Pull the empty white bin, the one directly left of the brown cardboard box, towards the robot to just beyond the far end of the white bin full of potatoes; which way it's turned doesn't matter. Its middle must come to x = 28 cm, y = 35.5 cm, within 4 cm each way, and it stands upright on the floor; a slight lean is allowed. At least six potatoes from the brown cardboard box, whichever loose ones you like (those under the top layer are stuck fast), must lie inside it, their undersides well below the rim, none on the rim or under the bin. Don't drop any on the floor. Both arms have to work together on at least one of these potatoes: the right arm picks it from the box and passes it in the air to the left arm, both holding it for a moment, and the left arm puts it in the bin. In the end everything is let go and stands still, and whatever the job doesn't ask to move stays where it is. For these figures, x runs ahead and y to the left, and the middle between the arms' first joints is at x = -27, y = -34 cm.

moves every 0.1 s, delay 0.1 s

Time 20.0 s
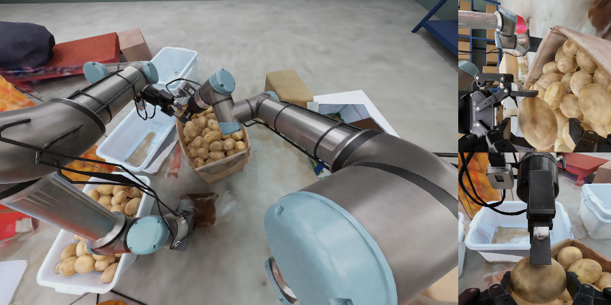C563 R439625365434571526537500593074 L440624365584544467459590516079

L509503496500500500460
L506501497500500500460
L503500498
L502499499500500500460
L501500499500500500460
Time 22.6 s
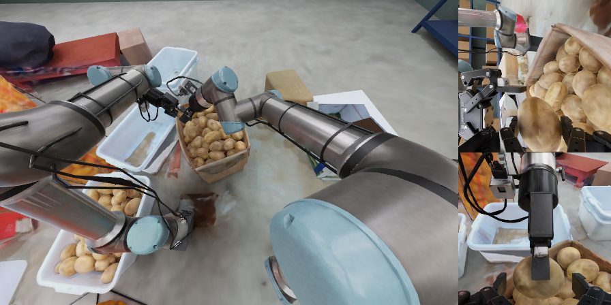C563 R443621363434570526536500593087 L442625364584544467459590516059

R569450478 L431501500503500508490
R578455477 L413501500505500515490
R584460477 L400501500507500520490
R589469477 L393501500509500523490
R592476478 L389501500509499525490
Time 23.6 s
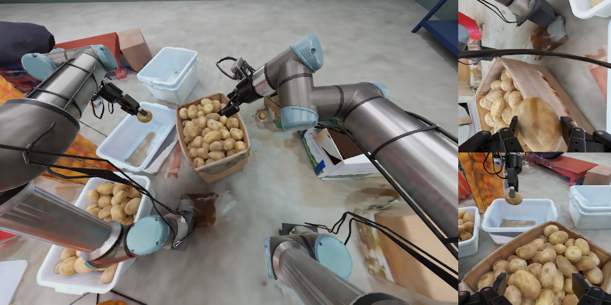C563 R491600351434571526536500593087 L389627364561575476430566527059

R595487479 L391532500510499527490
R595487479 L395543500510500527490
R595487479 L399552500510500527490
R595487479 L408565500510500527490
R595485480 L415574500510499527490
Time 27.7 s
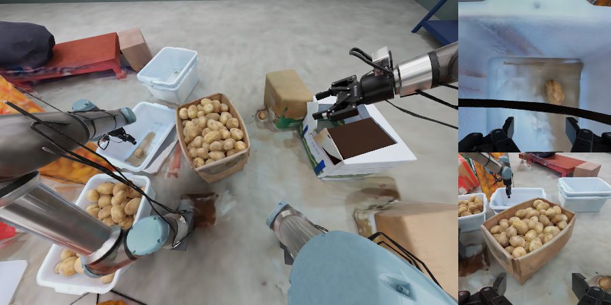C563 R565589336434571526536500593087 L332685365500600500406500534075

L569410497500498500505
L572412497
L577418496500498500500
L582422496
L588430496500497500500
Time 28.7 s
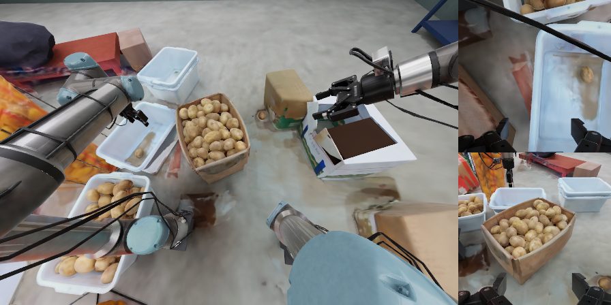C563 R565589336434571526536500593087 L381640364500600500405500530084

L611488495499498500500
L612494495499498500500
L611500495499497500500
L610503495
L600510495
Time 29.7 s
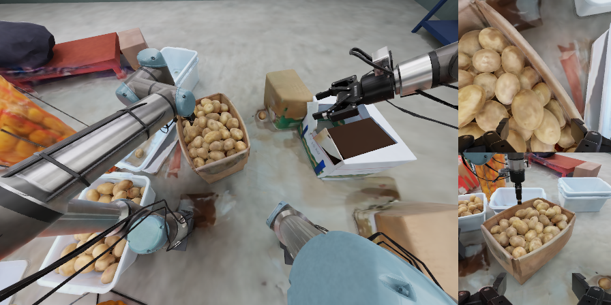C563 R565589336434571526536500593087 L438641362500600500403500526084

L510510498
L505506498
L503503498
L502502499
L501501499
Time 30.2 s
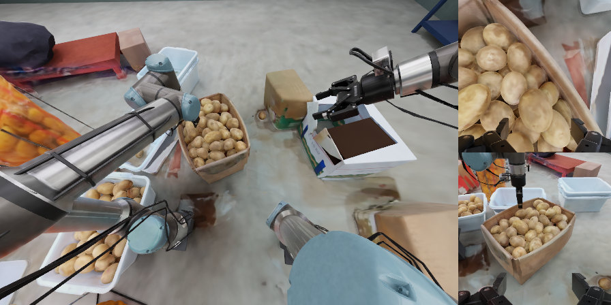C563 R565589336434571526536500593087 L441644362500600499403500526084

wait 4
L500507500500503497500
L499514500499505495500
L498521501498507493500
L497525501498509492500
L498525501498507493500
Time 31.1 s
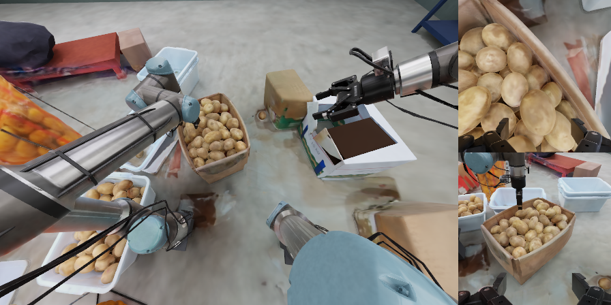C563 R565589336434571526536500593087 L441647362503600498405504530084

L499524500499505495500
L500523500499503497500
L500522500
L501521500
L501521500
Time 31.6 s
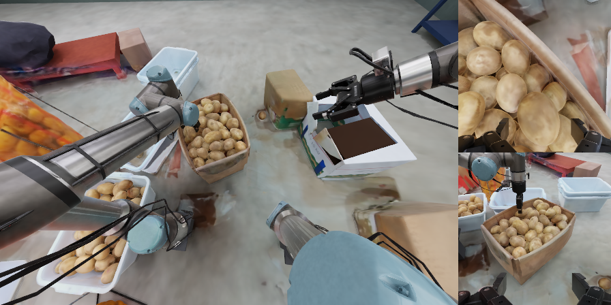C563 R565589336434571526536500593087 L441654362508600497407509534084

L501519500
L501517500
L501514500
L501511500
L500508500500500500460
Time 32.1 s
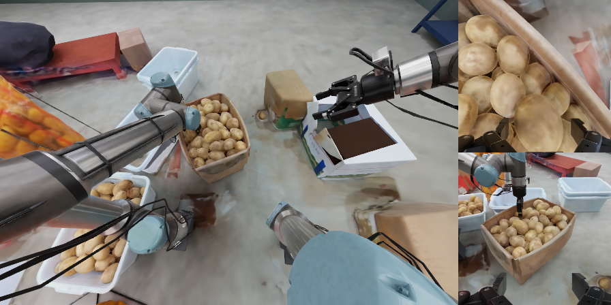C563 R565589336434571526536500593087 L442659362508600496407509535084

L500505500500500500460
L500502500500500500460
hold
L500499500500500500460
L499499500500500500460
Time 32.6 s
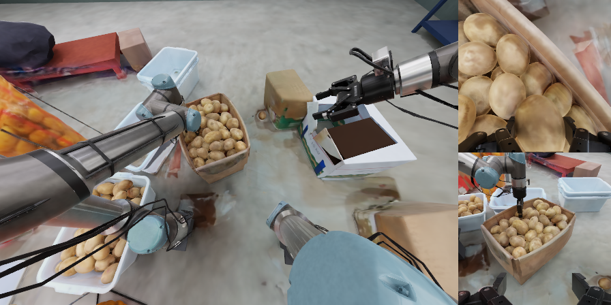C563 R565589336434571526536500593087 L442661361508600496407509535065

L499499500500500500460
L499499500500500500460
L498488501
L498477501
L498453501
L498432502
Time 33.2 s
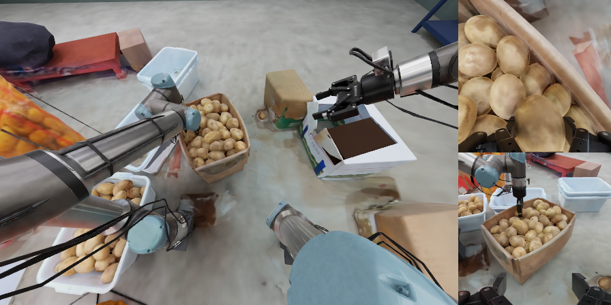C563 R565589336434571526536500593087 L442659361508600496407509535065

L483422502
L468417501501500498490
L443435501
L422455501501500497490
L406474502501500496490
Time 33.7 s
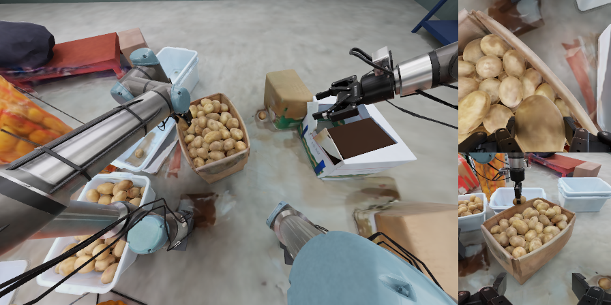C563 R565589336434571526536500593087 L435638362509600496407510535065

L397488502501500496490
L392500502501500496490
L391509502501500496490
L391519502501500496490
L393527502501500495490
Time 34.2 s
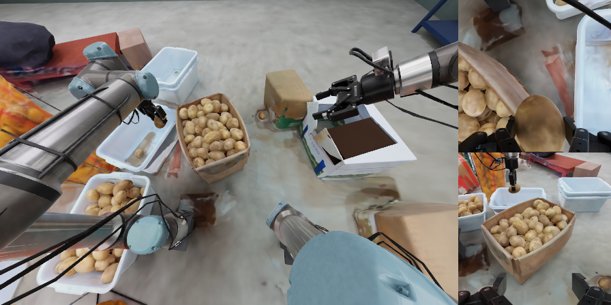C563 R565589336434571526536500593087 L404635363513599497407513535065

L396537502501500495490
L399546502501500495490
L405556502501500496490
L410564502501500496490
L420567501501500496490
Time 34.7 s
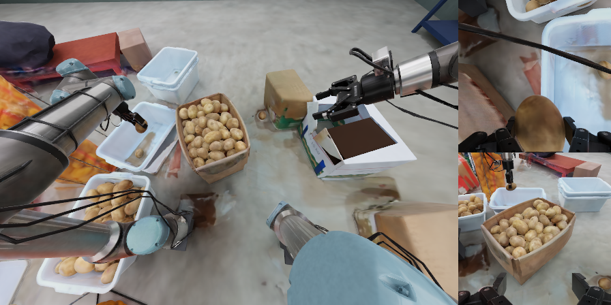C563 R565589336434571526536500593087 L374647364517598497408517535065

L429568501501500497490
L443560501
L454552501
L469536501
L481523501
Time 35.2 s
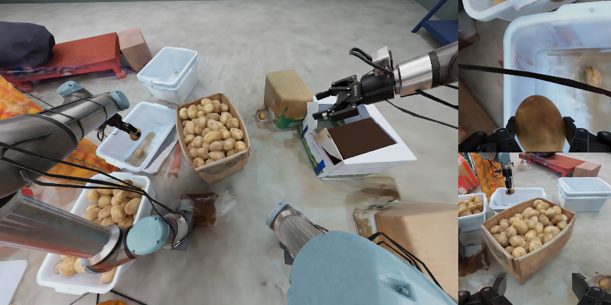C563 R565589336434571526536500593087 L354666364520598497408520535065

L489512501
L494505501
L497502502
L498501502
L499500502
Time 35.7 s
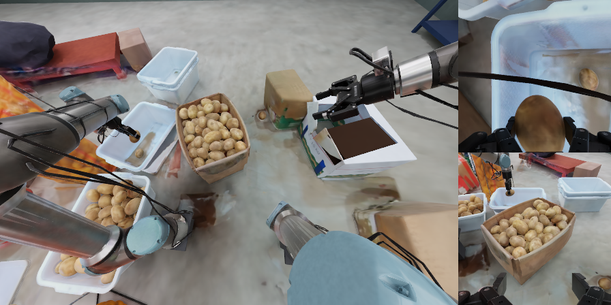C563 R565589336434571526536500593087 L350670364520598498408520535065

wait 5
L498514495
L495529491500500502490
L490555484500500504490
L486576478500500506490
L483592476500500508490
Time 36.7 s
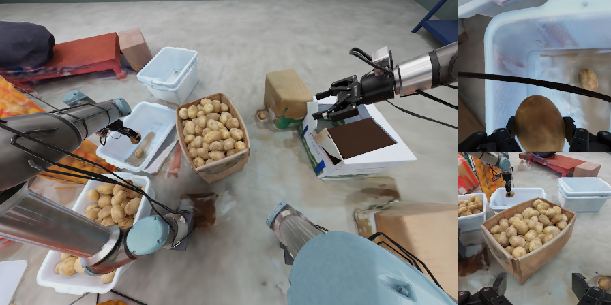C563 R565589336434571526536500593087 L349676363519598498408518535065

L483602475500500509490
L486606478500500507490
L489608481500500505490
L493600486500500503490
L496591490
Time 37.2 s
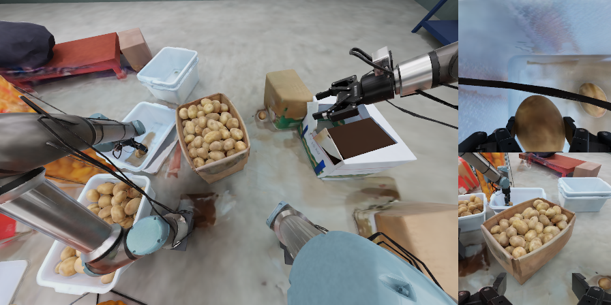C563 R565589336434571526536500593087 L344705357512599499407511535065

L498574494
L499559496
L499539497
L500524497
L499513498
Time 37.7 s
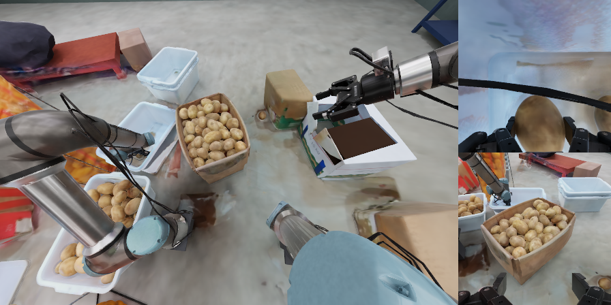C563 R565589336434571526536500593087 L343726355511599499407511535065

L499506499
L499503499
hold
hold
hold
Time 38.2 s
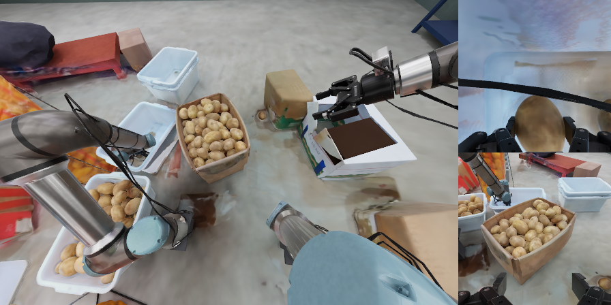C563 R565589336434571526536500593087 L343729355511599499407510535065

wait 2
L501500500500500500514
L501499500500500500513
L499487500500500500513
L498474500500500500513
L498449501500500500513
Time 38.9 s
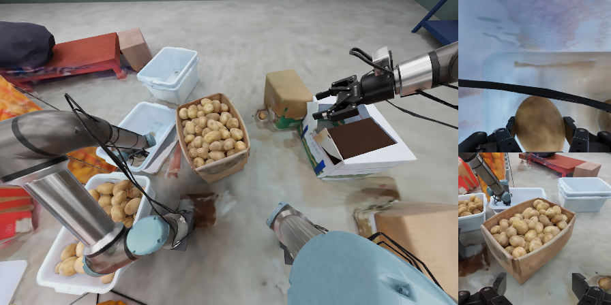C563 R565589336434571526536500593087 L343728355511599499407510535072

L498428501
L505411502
L512401502
L524396504
L534395505
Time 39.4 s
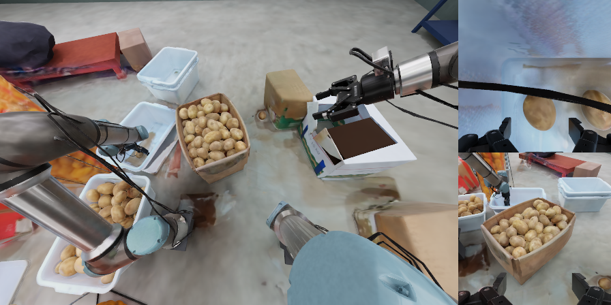C563 R565589336434571526536500593087 L343708355511599499407510535078

L541395505500496502500
L546396505500492503500
L550398505500488504500
L552399505499484506500
L558403506499483506500
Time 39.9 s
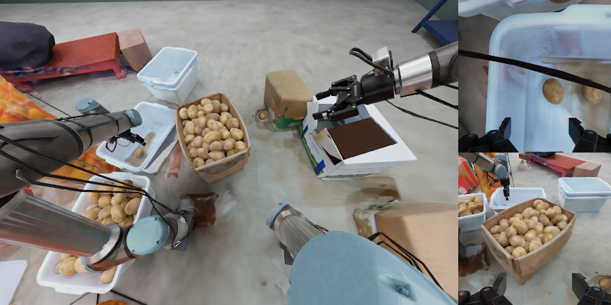C563 R565589336434571526536500593087 L355677357509600499405509530078

L564406507499481507500
L572414508499481507500
L579421508499481507500
L588431509500481507500
L594440510500481507500
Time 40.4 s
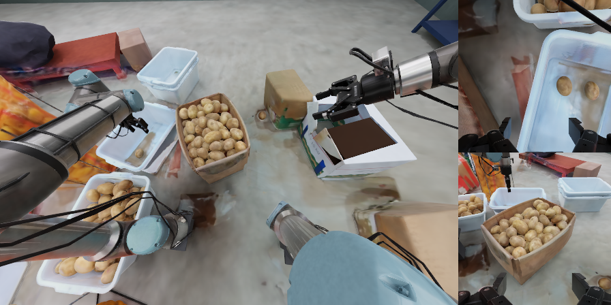C563 R565589336434571526536500593087 L375650360502600498401502511078

L600453511500480507500
L604463512499480507500
L607475512499480507500
L610483513499481507500
L611490513499481507500
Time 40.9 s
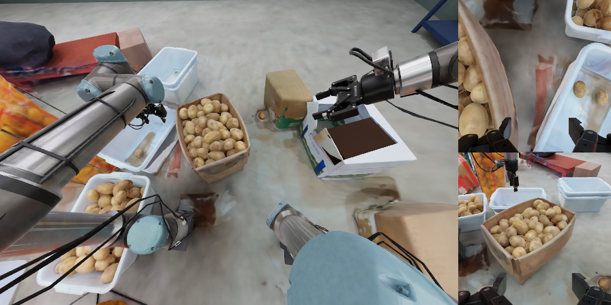C563 R565589336434571526536500593087 L404636363495600497401495491078

L612495513500481507500
L612499513499481507500
L612501512499480507500
L612502512499481507500
L611503512499482507500
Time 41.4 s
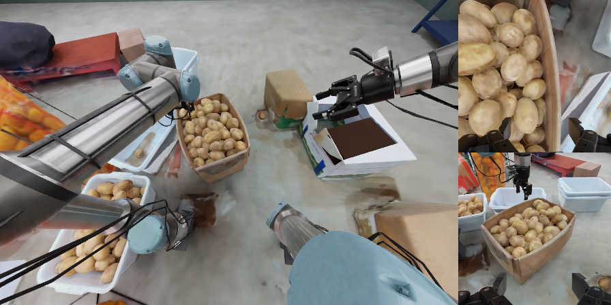C563 R565589336434571526536500593087 L438635367489599495405488471078

L602507511500487505500
L593511510500491503500
L572517507500495502500
L553521504
L534518502
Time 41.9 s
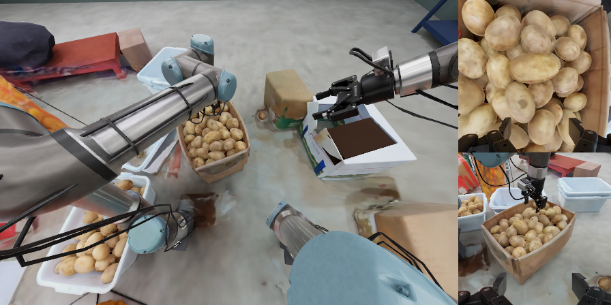C563 R565589336434571526536500593087 L466637371485599493410483459078

L520513501
L511507500
L506504500
L503502500
L502501500
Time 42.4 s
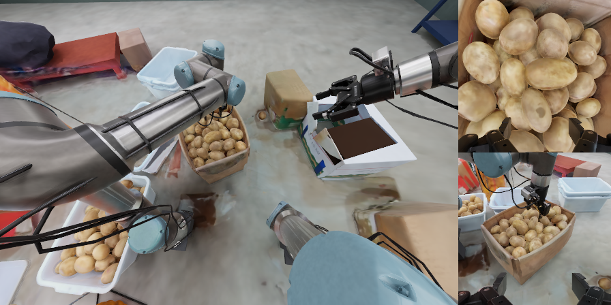C563 R565589336434571526536500593087 L473641371484598493411483458078

hold
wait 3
L498506499501503498500
L496512498502505495500
L495519497503508493500
L493522496503509492500
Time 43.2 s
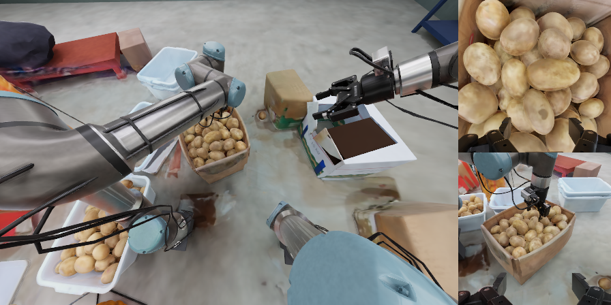C563 R565589336434571526536500593087 L473643371486599493410484460078

L493523497503507493500
L494523497502505495500
L495522498501503497500
L496521498
L497520499
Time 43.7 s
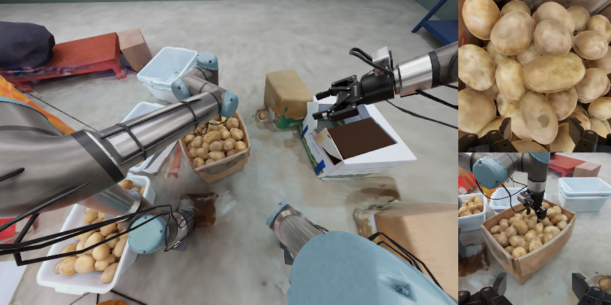C563 R565589336434571526536500593087 L472649370492600497406491466078

L497521499
L497520499
L497518499
L497515499
L497512499
